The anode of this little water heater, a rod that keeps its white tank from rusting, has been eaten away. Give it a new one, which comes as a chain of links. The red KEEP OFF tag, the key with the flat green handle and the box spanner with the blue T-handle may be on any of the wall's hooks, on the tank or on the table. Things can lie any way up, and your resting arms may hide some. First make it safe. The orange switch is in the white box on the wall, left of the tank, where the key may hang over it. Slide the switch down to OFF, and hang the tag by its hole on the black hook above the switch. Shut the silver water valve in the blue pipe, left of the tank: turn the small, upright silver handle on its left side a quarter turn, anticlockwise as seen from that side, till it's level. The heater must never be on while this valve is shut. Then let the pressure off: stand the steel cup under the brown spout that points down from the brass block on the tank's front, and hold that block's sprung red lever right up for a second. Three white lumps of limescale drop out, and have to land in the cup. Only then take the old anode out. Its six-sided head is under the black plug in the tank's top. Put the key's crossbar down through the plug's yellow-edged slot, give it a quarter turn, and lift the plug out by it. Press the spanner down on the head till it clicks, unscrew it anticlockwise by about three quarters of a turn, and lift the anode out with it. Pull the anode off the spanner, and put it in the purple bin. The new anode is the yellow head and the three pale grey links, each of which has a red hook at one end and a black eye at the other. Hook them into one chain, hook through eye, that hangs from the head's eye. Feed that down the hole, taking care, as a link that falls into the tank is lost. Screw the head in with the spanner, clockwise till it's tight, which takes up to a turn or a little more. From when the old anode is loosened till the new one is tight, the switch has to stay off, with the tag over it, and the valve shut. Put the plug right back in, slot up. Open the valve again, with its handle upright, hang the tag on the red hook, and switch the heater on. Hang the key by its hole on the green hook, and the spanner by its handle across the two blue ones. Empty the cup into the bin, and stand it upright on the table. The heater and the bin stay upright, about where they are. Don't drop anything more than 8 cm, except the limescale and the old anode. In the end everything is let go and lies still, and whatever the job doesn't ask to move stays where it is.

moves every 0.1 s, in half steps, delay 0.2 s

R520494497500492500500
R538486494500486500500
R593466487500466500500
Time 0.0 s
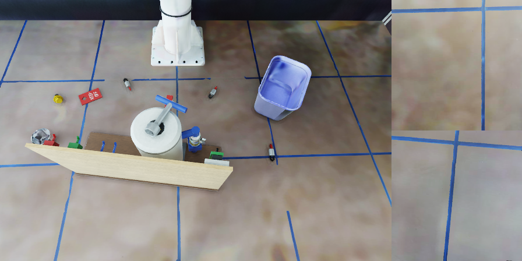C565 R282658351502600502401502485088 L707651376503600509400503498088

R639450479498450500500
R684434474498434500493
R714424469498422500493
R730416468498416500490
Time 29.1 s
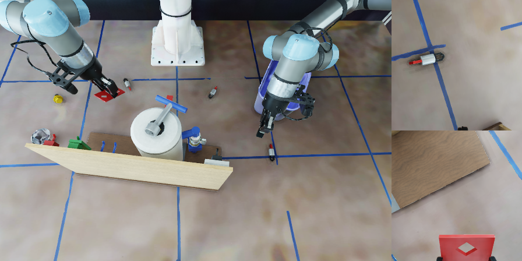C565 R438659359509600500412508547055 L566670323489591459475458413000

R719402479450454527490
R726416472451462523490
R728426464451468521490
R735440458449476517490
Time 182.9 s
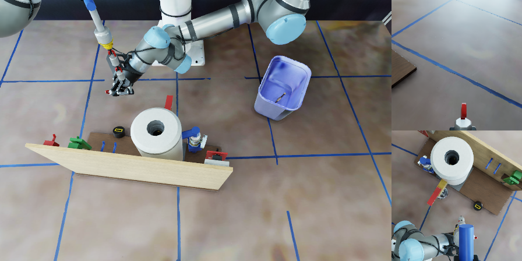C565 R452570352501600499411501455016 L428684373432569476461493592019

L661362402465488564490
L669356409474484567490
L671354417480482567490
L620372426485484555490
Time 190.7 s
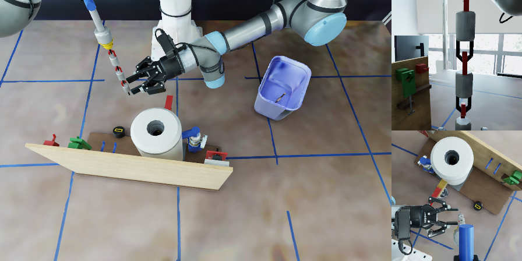C565 R452570352501600499411501455016 L458643353412522458457500590044

R500452500500512500490 L601514447599438515485
R500426498500518500490 L606520427615422520485
R500404498500526500490 L616522424619410526484
R500390498500530500490 L626522423619400528487
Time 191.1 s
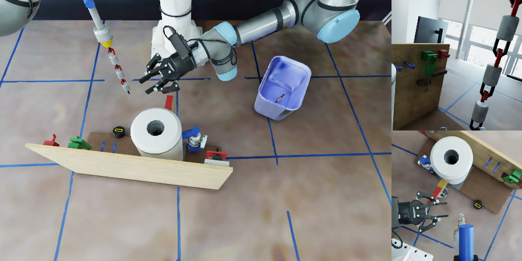C565 R452566352501600500410501457016 L469644350420534451442471576036

R502386496500532500490 L638532427610390534484
R506386492500532500490 L648542432604384536487
R517406479500530500490 L659552440596376539485
R526424463500526500490 L669558445588370541486
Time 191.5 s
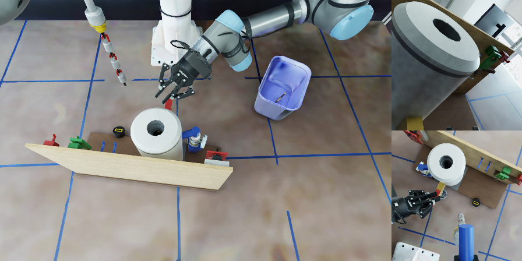C565 R452554351501600500405501469016 L484648341437553442426437523023

R539450446500522500490 L679558453578364542484
R548470432500520500490 L686556458568360544487
R554482421498518500490 L668546467552376539487
R558490417498516500490 L645536476540392532490
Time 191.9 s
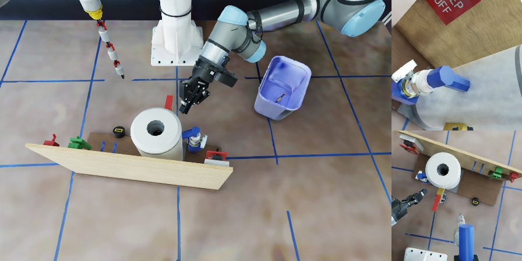C565 R456546347501600500402501479016 L504655335461567437443429460010

R561494413498516500490 L601522483525426521494
R561496411498516500490 L565512489515452513500
R561498411500516500490 L534506494508474508500
R561498411500516500490 L518502497504486504500
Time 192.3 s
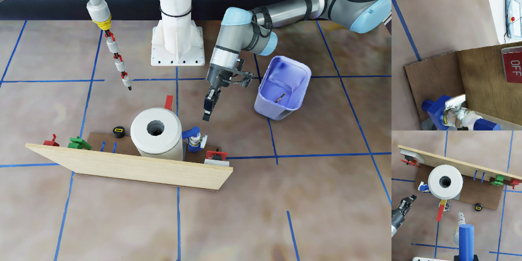C565 R463545337501600500401501486016 L520660332480574436474433431000

R561498411500514500490 L508500496502494502500
R561498411500514500490 L504498498
R561498411500514500490
R561498413500514500490
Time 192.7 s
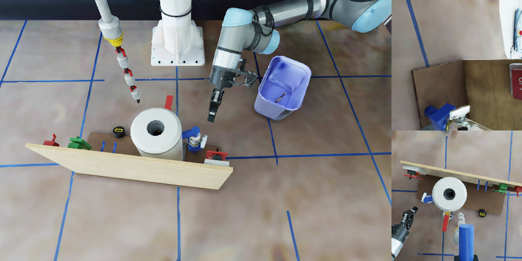C565 R470545326500600500400500492016 L522660332482575436479433428000

R554498421498514500490
R548498430498512500490
R537498446498510500490
R528496459500508500490
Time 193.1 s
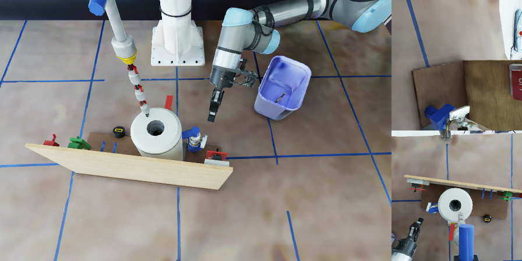C565 R477545316500600500400500498016 L522660332482575436479433428000

R519496473
R513496485
R506496492
R504496496
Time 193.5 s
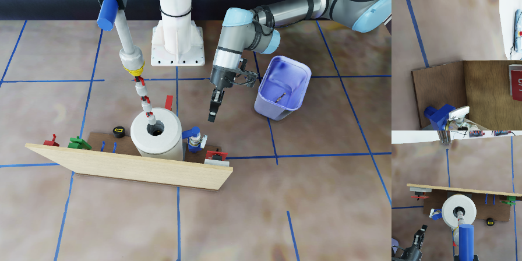C565 R480545311500600500400500501016 L523660332482575436479433428000

R502496498
R502496498
R502496498
R500496500
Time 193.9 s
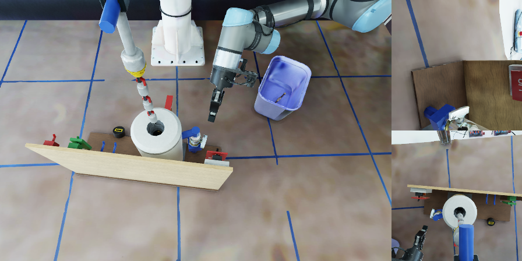C565 R480546311500600500400500502016 L523660332482575436479433428000

R500496500
R500496500
R500496500
R500496500
R500496500
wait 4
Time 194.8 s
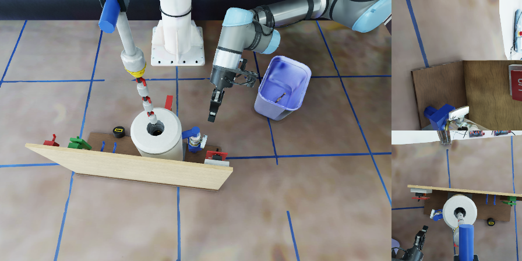C565 R480545311500600500400500502016 L523660332482575436480433428000

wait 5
R502508500
R502514500
R502532500
R500550500
R500568500
R498578500
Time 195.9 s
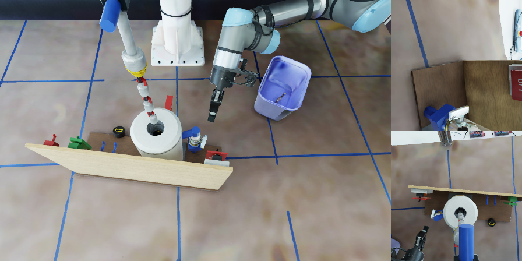C565 R481546311500600500400500502016 L522660332482575436480433428000

R498584500
R498588500
R500592500
R500594500
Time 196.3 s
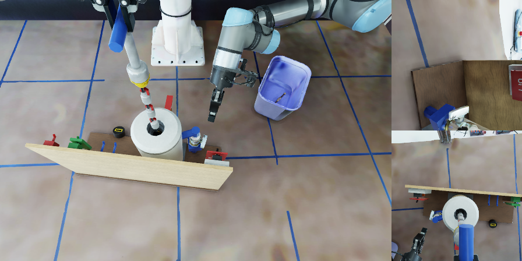C565 R481555311500600500400500502016 L522660332482575436480433428000

R500600500
R500604500
R500608502
R500610502
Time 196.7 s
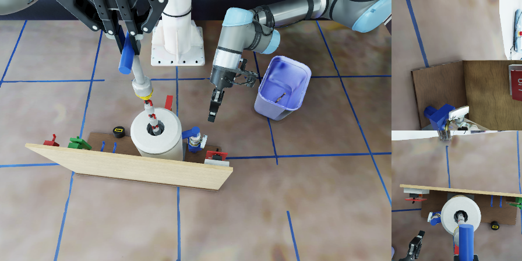C565 R481566311500600500400500502016 L522660332482575436480433428000

R498612502
R498614502
R498614502
R498614502
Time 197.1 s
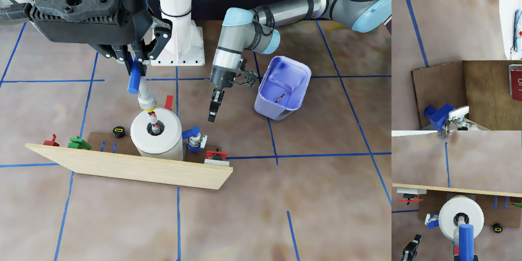C565 R481579311500600500400500502016 L522660332482575436480433428000

R500614502
R500614502
R500612502
R500610502
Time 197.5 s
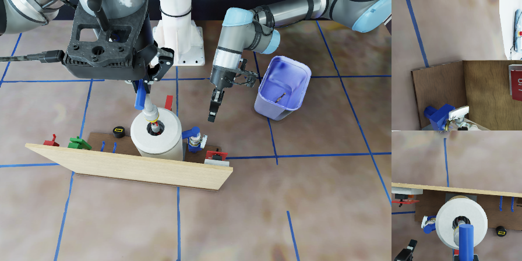C565 R481592311500600500400500502016 L522660332482575436480433428000

R498598502
R498586502
R498568502
R498554502
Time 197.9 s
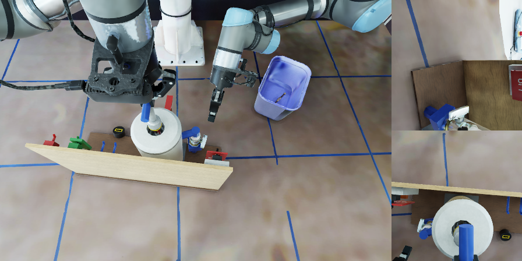C565 R481604311501600500400501502016 L522660332482575436480433428000

R498538502
R498526500
R498516500
R498512500
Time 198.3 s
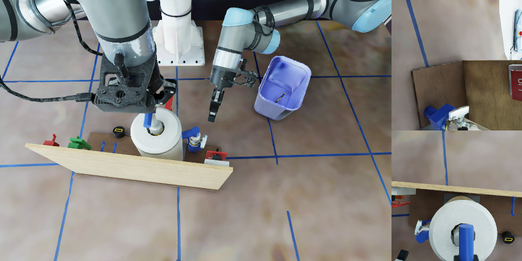C565 R481609311501600500400501502016 L522660332482575436480433428000

R498510502
R498508502
R498508502
R498508502
R498508502
R498506502
R500504500
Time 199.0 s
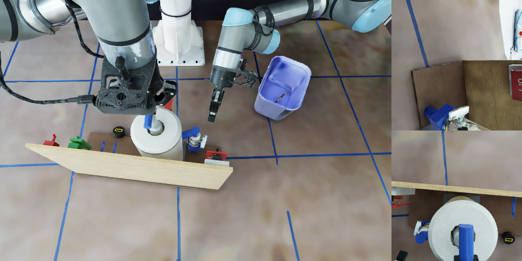C565 R481610311500600500400500502016 L522660332482575436480433428000

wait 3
R500504500
R502508500
R502514500
R500520500
R500526500
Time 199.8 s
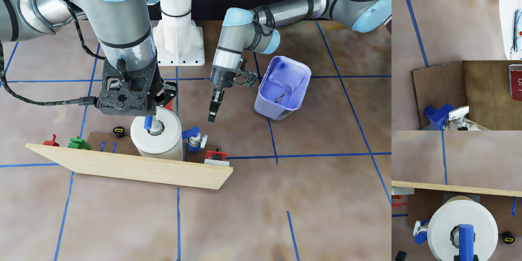C565 R481611311500600500400500502016 L522660332482575436480433428000

R500528500
R500530500
R500530500
R498522500
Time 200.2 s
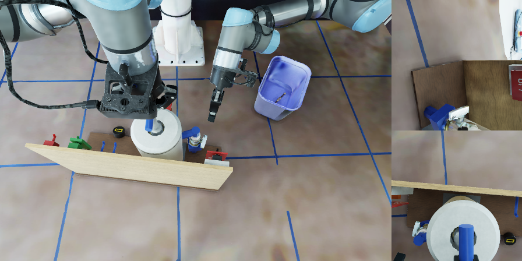C565 R481614311500600500400500502016 L522660332482575436480433428000

R498516500
R498510500
R498506500
R498506502
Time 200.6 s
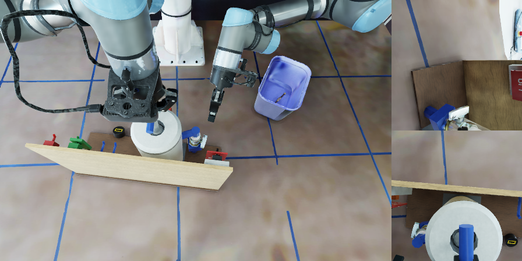C565 R481616311501600500400501502016 L522660332482575436480433428000

R498506502
R496506502
R496506502
R496506502
R496506502
R496506502
R496506502
R496506502
R496506502500518500490
R496508502500538500490
R496508502500580500490
R496508502500618500490
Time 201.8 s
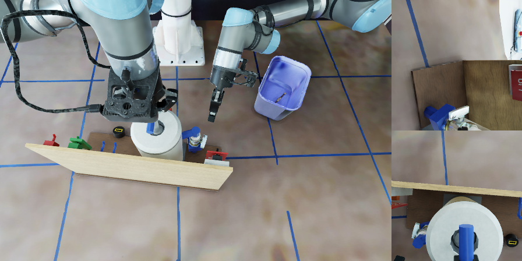C565 R481616311501600499400501505016 L522660332482575436479433428000

R496508504502648500490
R496508504502668500490
R496508504502678500490
R494508504502682502490
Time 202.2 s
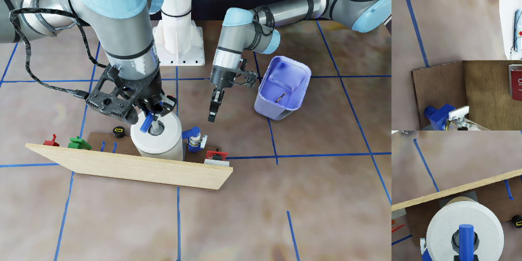C565 R481616311501600499415501552016 L522660332482575436479433428000

R496508504502686502490
R496508504502690502490
R498508504502694502490
R498508504502696500490
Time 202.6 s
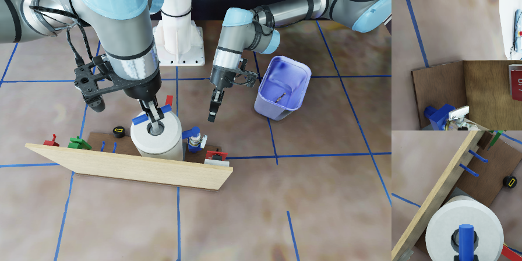C565 R481616311500600499470501595016 L522660332482575436479433428000

R498508504502700500490
R498508504500704500490
R498508504502708500490
R500506504502712500490
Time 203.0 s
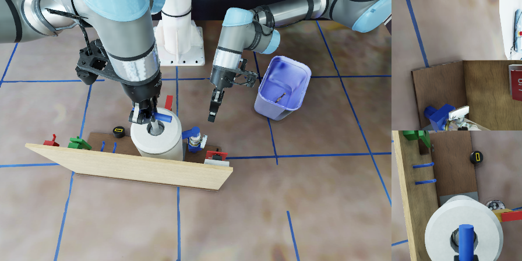C565 R481616311500600499540501592016 L522660332482575436479433428000

R500506504502716500490
R500506504502720500490
R500506502502722500490
R500506502502726500490
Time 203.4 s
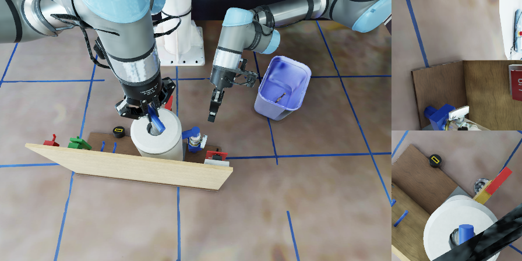C565 R481617312500600500590500543016 L522660332482575436479433428000

R500506502502730500490
R500506500502734500490
R500506500502736500490
R500506500502736500490
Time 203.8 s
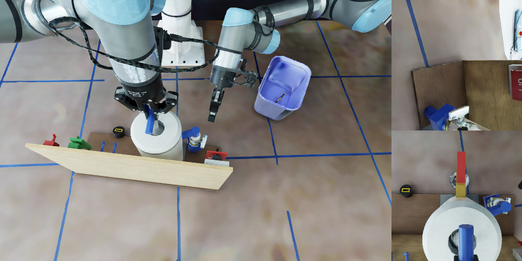C565 R481617312500600501596500474016 L522660332482575436479433428000

R498506498502726500490
R498506498502716500490
R498504498502696500490
R496504498502678500490
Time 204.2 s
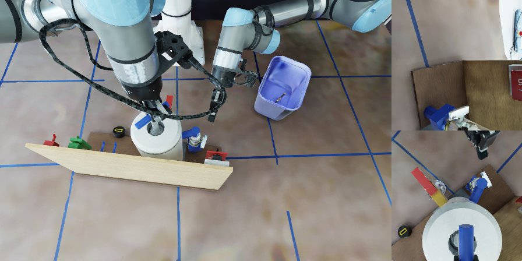C565 R481617312501600501556500417016 L522660332482575436479433428000

R496504498502656500490
R496504500502634500490
R496504500502606500490
R496504500500584502490
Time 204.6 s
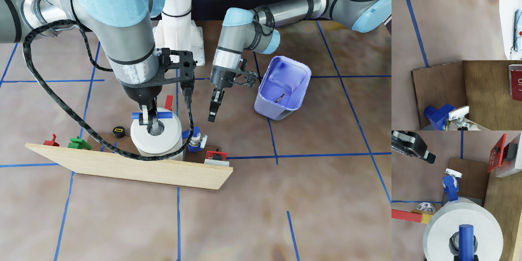C565 R482618311501600500492501400016 L522660332482575436479433428000

R496504500500560502490
R496502500500542502490
R498502500500526500490
R498502502500516500490
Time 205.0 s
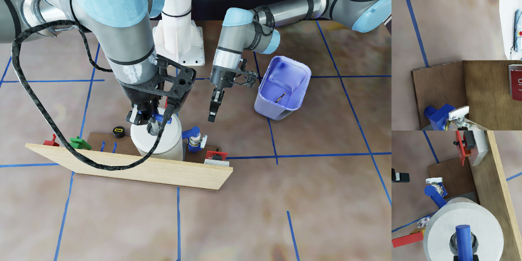C565 R481618311501600500460501409017 L522660332482575436479433428000

R498502502500508500490
hold
hold
hold
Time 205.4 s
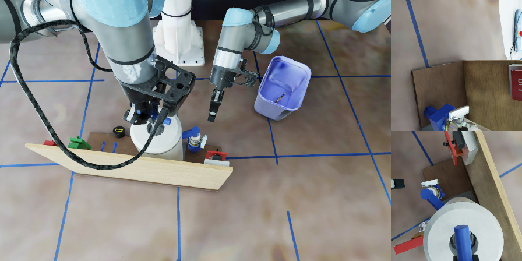C565 R481618311501600500454500411018 L522660332482575436479433428000

R498500502500490502514
R498498502500478502500
R496496502500472502516
R496494502500468502516
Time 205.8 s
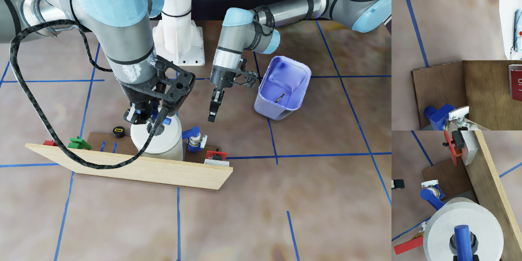C565 R481618311501600500456500410017 L522660332482575436479433428000

R498494500500476502516
R500494500500482500500
R486494505488490505500
R470496508476494509500
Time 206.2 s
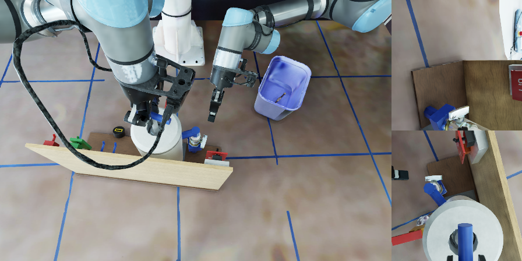C565 R480618311500600500466500406033 L522660332482575436479433428000

R453496512449498517500
R441500513427500524500
R451498509402500531500
R464494504384500536500
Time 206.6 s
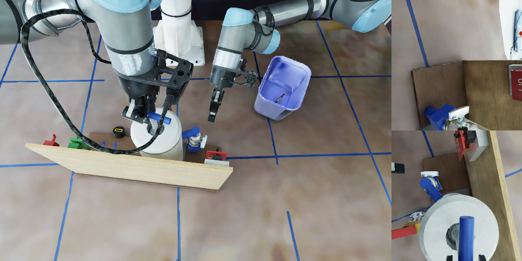C565 R477618312495599487469486406033 L522660332482575436479433428000

R478490501394500532500
R488486499408498527500
R496486502437498517500
R500488502461498510500
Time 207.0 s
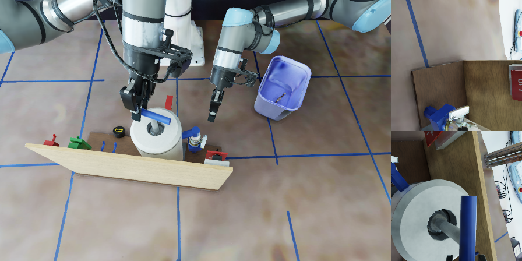C565 R472618312481582446475443422033 L522660332482575436479433428000

R500492502480500505500
R500494502490500501500
R500496502496500502467
R500498502498500500467
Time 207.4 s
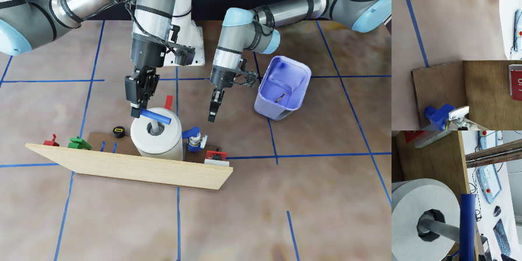C565 R472617312478572434478430432033 L522660332482575436479433428000

R500498500498500500467
hold
R500500500500500500475
R500500500500500500484
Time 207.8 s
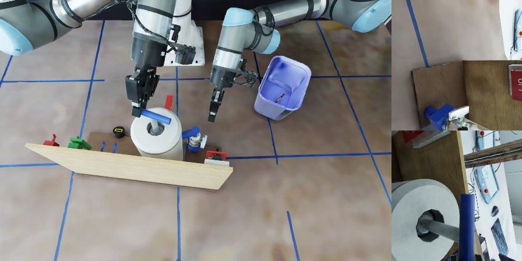C565 R472617313478571433478429433016 L522660332482575436479433428000

R500500500500500500484
R500484500500500500484
R500468500
R498442500
R500416500
R498384498
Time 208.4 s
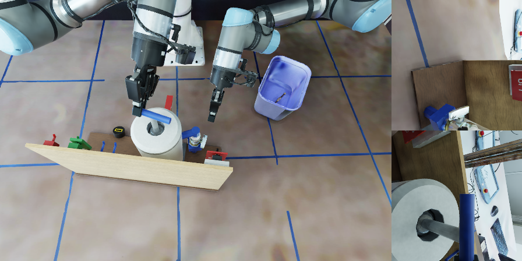C565 R472616313477571433478430433016 L522660332482575436479433428000

R498360500
R446388503500490500490
R396424507500478500490
R345470508500468500490
